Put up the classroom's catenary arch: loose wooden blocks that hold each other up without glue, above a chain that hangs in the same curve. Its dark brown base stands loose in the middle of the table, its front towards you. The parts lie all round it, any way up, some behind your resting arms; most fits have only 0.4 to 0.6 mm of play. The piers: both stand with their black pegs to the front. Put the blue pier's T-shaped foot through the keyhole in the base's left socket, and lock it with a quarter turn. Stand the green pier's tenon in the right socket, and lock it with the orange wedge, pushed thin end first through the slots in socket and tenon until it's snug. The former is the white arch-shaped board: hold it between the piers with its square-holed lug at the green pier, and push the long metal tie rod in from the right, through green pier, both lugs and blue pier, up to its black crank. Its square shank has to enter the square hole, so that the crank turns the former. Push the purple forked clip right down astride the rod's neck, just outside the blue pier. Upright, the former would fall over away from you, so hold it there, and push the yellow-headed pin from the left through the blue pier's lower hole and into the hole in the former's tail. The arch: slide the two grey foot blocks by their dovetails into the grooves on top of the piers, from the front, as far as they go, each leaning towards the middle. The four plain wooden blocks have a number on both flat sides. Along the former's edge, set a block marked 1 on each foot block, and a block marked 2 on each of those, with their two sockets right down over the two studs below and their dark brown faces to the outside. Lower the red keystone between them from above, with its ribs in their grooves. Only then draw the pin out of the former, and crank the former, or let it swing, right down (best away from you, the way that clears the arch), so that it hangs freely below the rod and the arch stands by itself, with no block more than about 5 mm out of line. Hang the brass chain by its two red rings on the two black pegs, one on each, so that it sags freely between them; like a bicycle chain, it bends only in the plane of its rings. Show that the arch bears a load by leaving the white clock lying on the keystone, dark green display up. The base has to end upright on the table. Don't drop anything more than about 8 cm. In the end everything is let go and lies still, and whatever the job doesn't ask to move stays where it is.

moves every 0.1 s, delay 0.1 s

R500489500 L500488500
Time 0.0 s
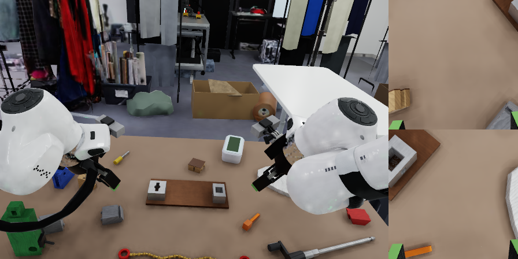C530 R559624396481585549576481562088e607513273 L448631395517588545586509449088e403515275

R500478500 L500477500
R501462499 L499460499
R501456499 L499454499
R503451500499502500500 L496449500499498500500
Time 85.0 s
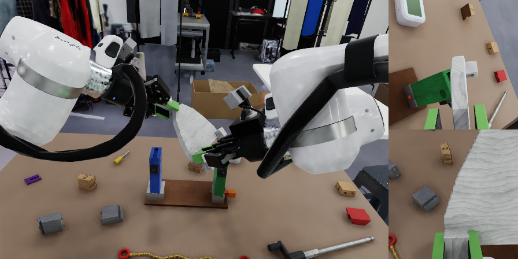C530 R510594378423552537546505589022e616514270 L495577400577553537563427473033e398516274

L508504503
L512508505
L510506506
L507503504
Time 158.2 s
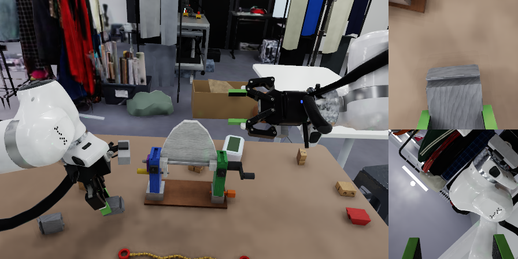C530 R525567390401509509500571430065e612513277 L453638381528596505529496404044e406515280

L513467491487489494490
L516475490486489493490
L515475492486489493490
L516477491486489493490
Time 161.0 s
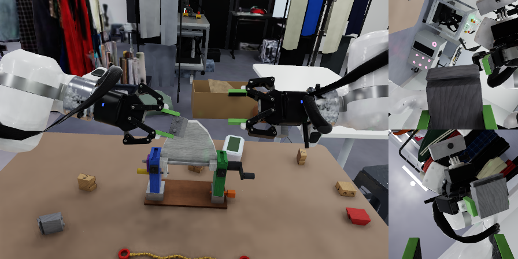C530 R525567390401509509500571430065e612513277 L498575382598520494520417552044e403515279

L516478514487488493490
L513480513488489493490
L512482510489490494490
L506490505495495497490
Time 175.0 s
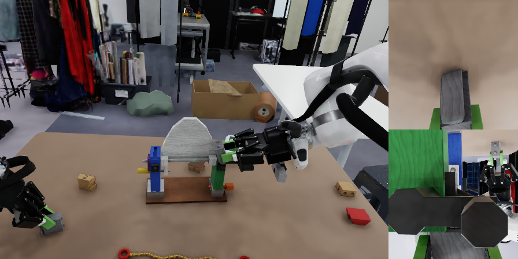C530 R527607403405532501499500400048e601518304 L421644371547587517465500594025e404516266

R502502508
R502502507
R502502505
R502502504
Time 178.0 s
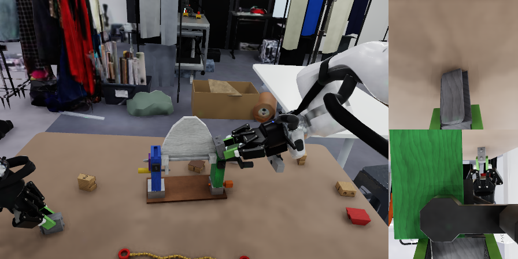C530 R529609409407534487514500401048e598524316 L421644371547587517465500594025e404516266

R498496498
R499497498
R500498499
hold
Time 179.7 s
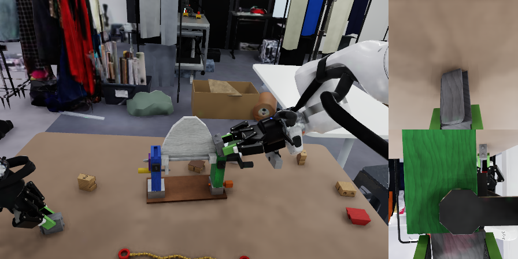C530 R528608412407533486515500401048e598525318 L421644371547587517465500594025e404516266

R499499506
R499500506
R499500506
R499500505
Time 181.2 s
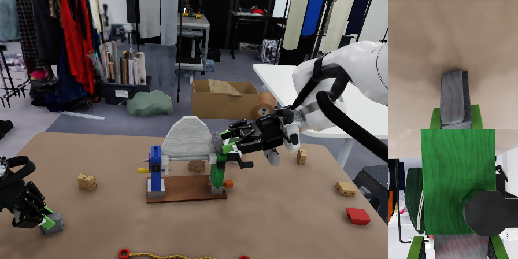C530 R527608415407533486515500401057e597527321 L421644371547587517465500594025e404516265

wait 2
R511496501 L500488500
R522492502 L500477500
R529478498500501497500 L505461501500500499490
R525467492500501494500 L510456502500500498490
R508457483501502490500 L524456509501502496490
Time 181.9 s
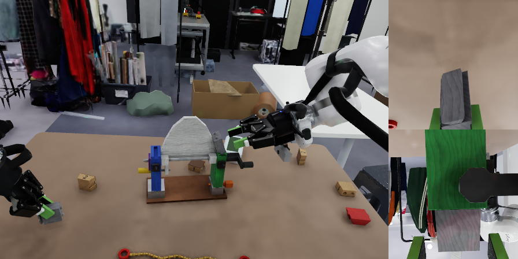C530 R536602415407534486514500401057e600525317 L422633371548586518465500594025e405518258

R497457479501504489500 L534460513502503494490
R489461477501504489487 L542466516502504493490
R490463478501504489487 L544468517502505493490
R492466480501503490490 L545469518502506494490
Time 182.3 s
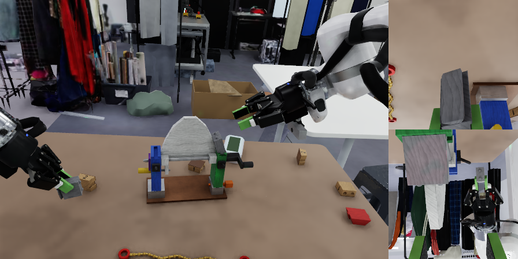C530 R535583407413548491510499400050e604516299 L437616376556581518470500595025e405519254

R490467480501503490500 L545470519501507494490
R489470482500503491500 L546470516501507495490
R490471484500503491500 L545470515500508495490
R492478487500503493500 L539473512500506496490
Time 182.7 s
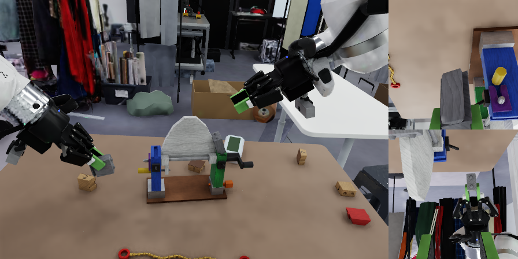C530 R531568399420559495506499400044e608514286 L456604383563576513480499598025e404517261

R494483490501502494500 L532478510500504497490
R494487491501502495500 L528480507500504498490
R496491495500501497500 L520486503500503498490
R495493496500501498500 L519485505500502498490
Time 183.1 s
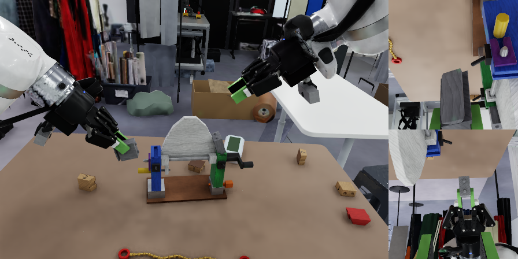C530 R528561394424565497503500400044e609513280 L469594386567574509486500599025e404516266

R495496497500501497500 L523484504500503498490
R492493494500501496500 L532477505500504498490
R495493496 L521485504
R497498498 L517487504500502499490
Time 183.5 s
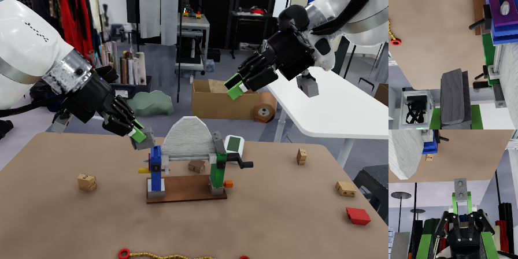C530 R525558392427568498502499400044e609513279 L478587388569572507490500600025e405516269

R496502499501501499500 L522483501500503499490
R492501498 L532476503500503499490
R494500498 L521485503
R497500499500501499500 L517487503499502499490
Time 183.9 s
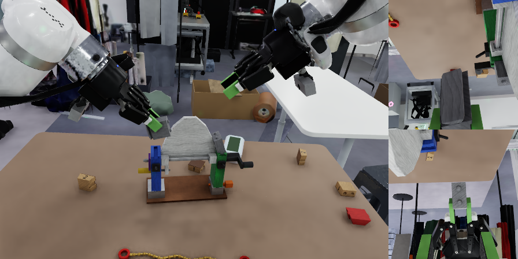C530 R523558391427569499501500400044e609513278 L488580389570571505493500600025e406516272

R498501499 L520484502500503499490
R496500498500500498500 L527479502500503499490
R497500498 L522484502
R498500500 L514489502499502499490
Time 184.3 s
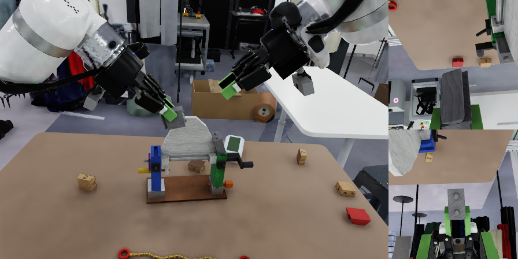C530 R522558390428570499501500400044e608513278 L496573389571571503496500600025e407515276

L511491501
R499501500 L511492501
R498500500 L510493501
L508495501
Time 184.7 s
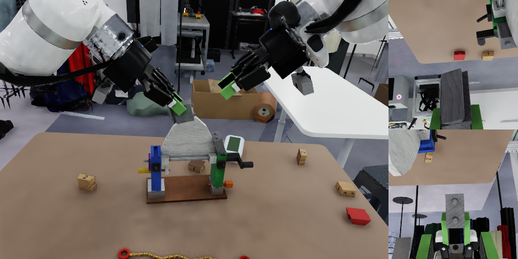C530 R521558390429570499501500400044e608513278 L501569390571570501498501600025e408515278

L507496501500501500490
L507496501
L507495501
R499501500 L506496501500501500490
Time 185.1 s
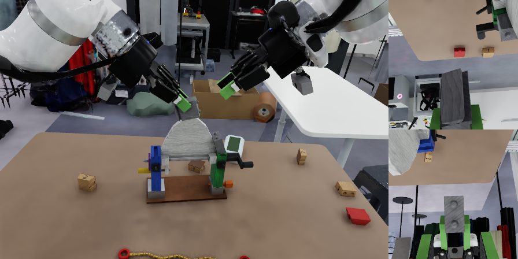C530 R521558390429570499501500400044e608513278 L503568390572570501498500600025e409516279

L504498500
hold
hold
hold
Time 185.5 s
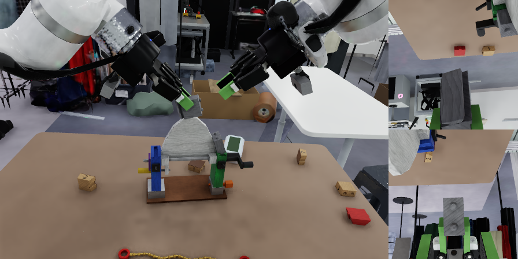C530 R521558390429570499501500400044e608513278 L504567390572570501499500600025e409516280

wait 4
R490510500
R481518500
R477522501
R488510502
R493505501
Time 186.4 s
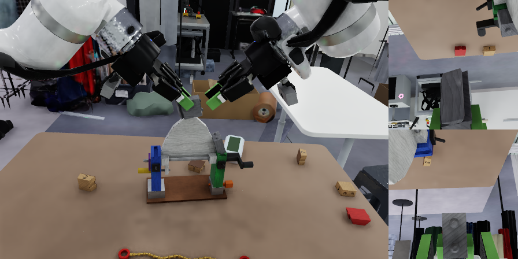C530 R514565390429571499501500400044e606513280 L505567390572570500499500600025e409516280

R492506499
R488511499
R491509501
R493505501
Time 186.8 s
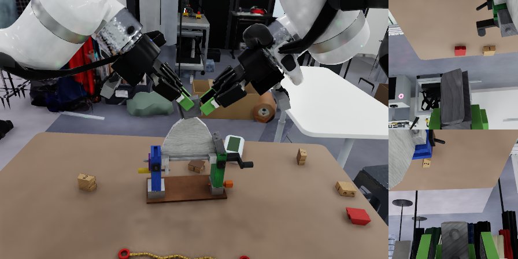C530 R511568390429571499501500400044e606513281 L505567390572570500499500600025e409516280

R495504500
R494505500
R495503500
R495502500
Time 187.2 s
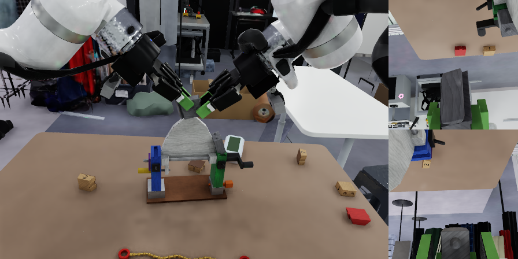C530 R509570390429570499501500400044e605513282 L505567390572570500499500600025e409516280

R495502500
R496503501
R497502501
R499500500500500500460
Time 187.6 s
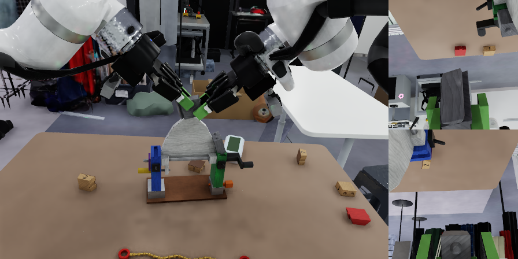C530 R508571390429570499501500400044e604513283 L505567390572570500499500600025e409516280

R499500500500500500460
R499500500500500500460
R499500500500500500468
R499500500500500500475
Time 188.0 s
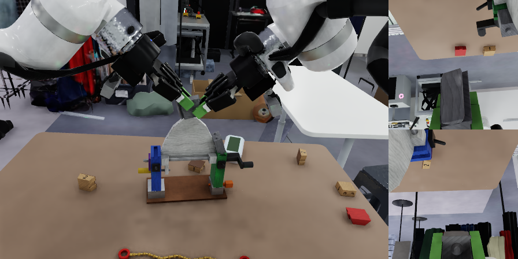C530 R508571390429570499501500400025e604513283 L505567390572570500499500600025e409516280

R499500500500500500476
R499500500500500500476 L500500500500500500514
L500499500500500500512
L500499500500500500512
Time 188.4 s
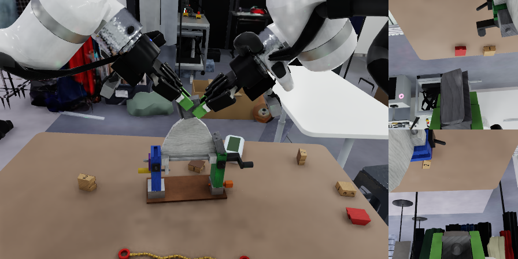C530 R508571390429571499501500400025e604513283 L504567390572570500499500600028e409516280

L500500500500500500506
hold
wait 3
L489489499
L478479499
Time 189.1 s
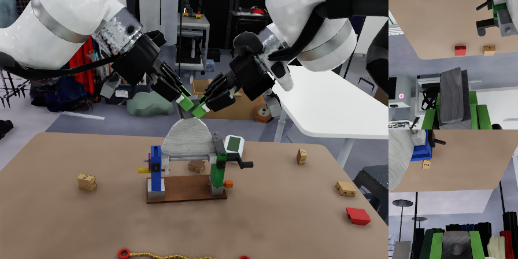C530 R507571390429571499501500400025e604513283 L504566390572570500499500600037e409516280

L470472498
L472474498
L476477500
L474475500
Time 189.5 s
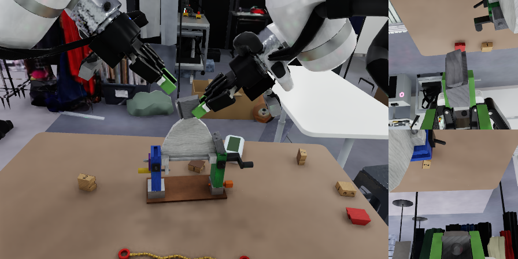C530 R507571390429571499501500400025e604513283 L493556390572570501499500600037e407515276

L473474499
L474474498
L485486499
L496496499
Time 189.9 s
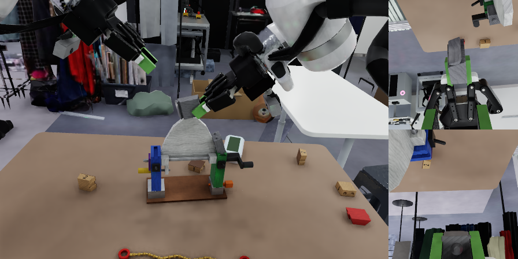C530 R507571390429571499501500400025e604513283 L483546390572570501499500600037e405515275

L503503500
hold
hold
hold
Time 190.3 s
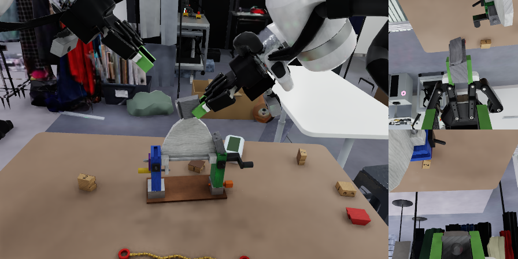C530 R507571390429571499501500400025e604513283 L483546390571570500499500600037e405515275

R500499500503497499490 L500502500497498497527
R500499500505494498490 L500505499495497495527
R501499501508491497490 L499509498493496493525
R501500501510489497490 L500509498493495493516
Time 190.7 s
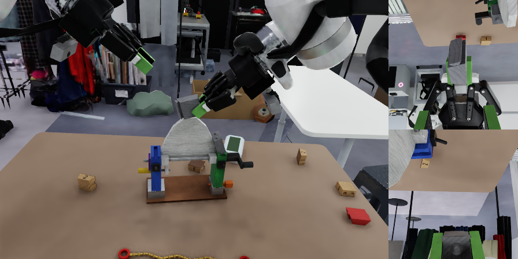C530 R507571390430572499507506400025e604513283 L483548390575567499496506600053e405515275

R500499501511487496490 L500508497493495493506
R500499501511486495490 L500508497493495493500
R500498502511485495490 L499508497492495493500
R500499502511485496490 L499509497492495493500
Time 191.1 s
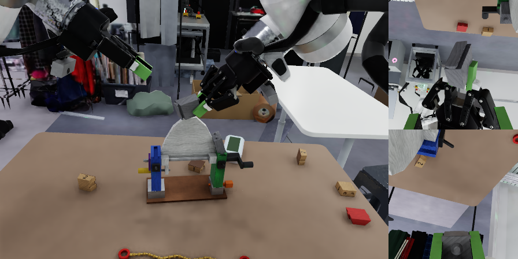C530 R507570390435576497528521406025e603514285 L483551389581559497490518598064e404515274

R500499502511485496490 L500508497493495493500
R500499502512486496490 L500507498493495493500
R501499501511485496490 L500507498493495494500
R501499501511485496490 L501507498494495494500
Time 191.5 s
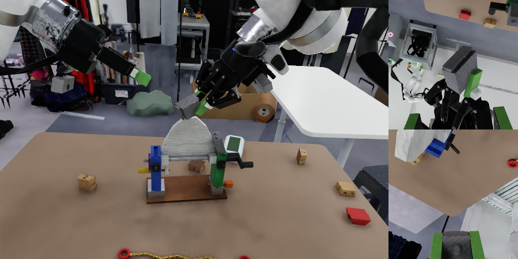C530 R507570391440580497549534420025e602514287 L483555389586551497485530594064e403515273

R500499502511485495490 L502507497495495495500
R500499502511485495490 L502507497494496495500
R500499500510485495490 L503506498495496495500
R501499502510485496490 L504506499496497496500
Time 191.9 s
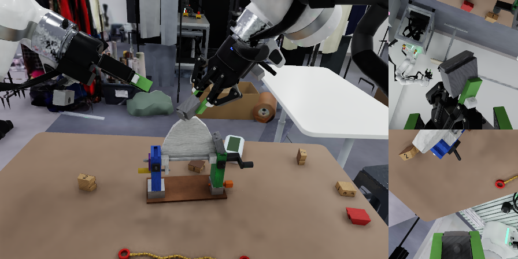C530 R507569391446584496568542440025e600514289 L483558388590544499482540590064e403516271

R500499502510485496490 L507506499497498497500
R499499501509486496490 L508504499498499498500
R500499501506491497490 L506502500
R501499501506491497490 L505503500500499499500
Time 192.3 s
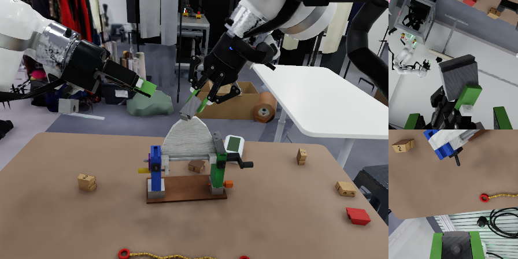C530 R507569392451587497581544461025e599515290 L485560387591541499481544588064e403516271

R501499501507488496490 L506503500499499499500
R500499501506491496490 L506504500
R500499502507489496490 L505502500
R501499502509485496490 L505502501500499499500
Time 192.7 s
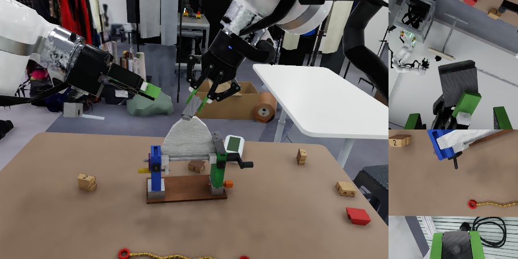C530 R507568392455589498588543478025e598515291 L487562387592540499481545587064e403516272

R500498501508486496490 L505502500
R500498502507488496490 L504502500499499499500
R501500501504494497490
hold
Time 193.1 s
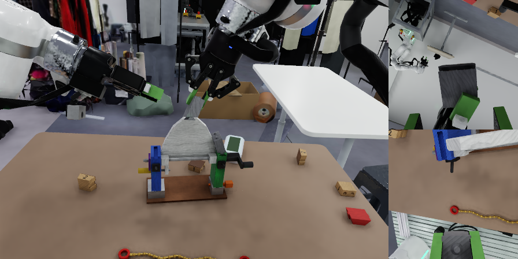C530 R507568393460592500592540500025e598515292 L489562387592539500480546586064e403516272

hold
hold
hold
L514506501
L525511501
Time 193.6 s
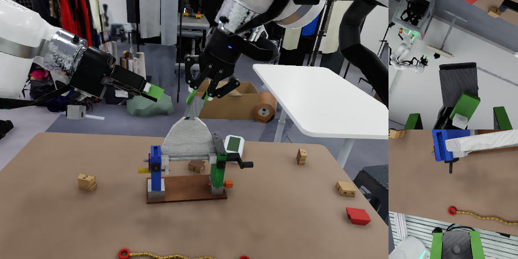C530 R507568393461592500592539500025e597515292 L489562387592539500480547586064e404515272

L530514501501500500500
L514506501
L508503501
L511504500
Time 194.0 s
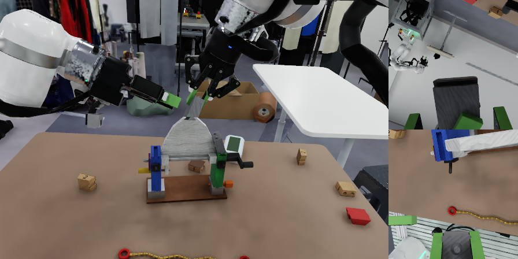C530 R507568393461592500592539500025e597515292 L498567388592539500480546587064e405515275

L515506500
L512505501
L508503501
L507502500
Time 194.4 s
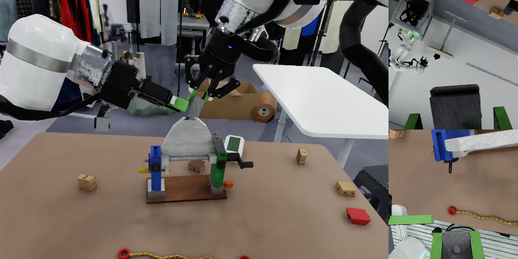C530 R507568393461592500592539500025e597515292 L502569388592539500480546587064e406515277

L508503500
L506502500
L505502500
L505501500
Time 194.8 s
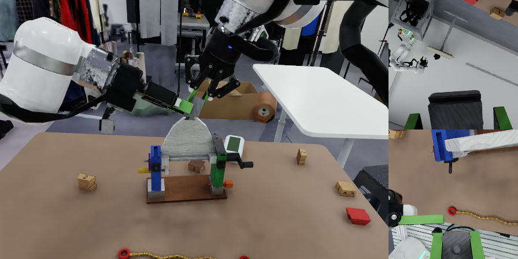C530 R507568393461592500592539500025e597515292 L505570388592539500480546587064e406515278

L504501500
L503501501
L502500501501500500460
L502500500501500500460
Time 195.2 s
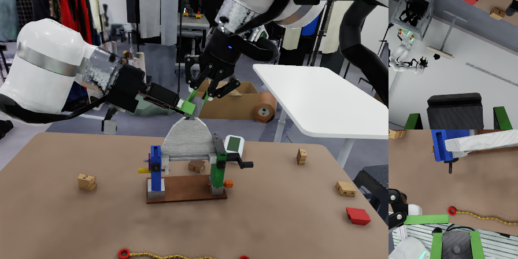C530 R507568393461592500592539500025e598515292 L506570388592539500480546587063e407515278

L502500499500500500460
L501500499500500500460
L500501500500500500460
L500501500500500500460
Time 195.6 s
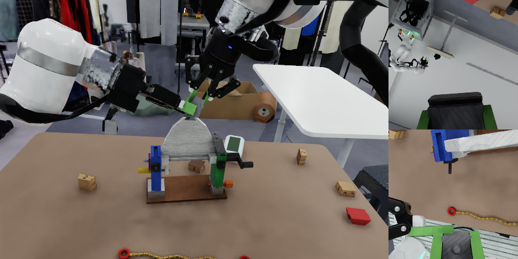C530 R507568393461592500592539500025e598515292 L506570388592539500480545587044e407515278

R499499500500500500514 L500501500500500500460
R499499500500500500512
R499499500500500500512
R500500500500500500505
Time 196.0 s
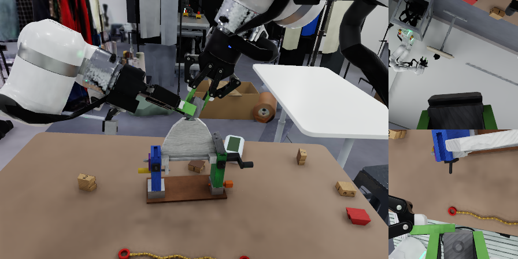C530 R507568393461592500592539500034e597515292 L506570388592539500480545587044e407515278

hold
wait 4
R505489500 L495509499504501500490
R510478500 L490518499507501499490
R520472501501500502500 L484527499509501498490
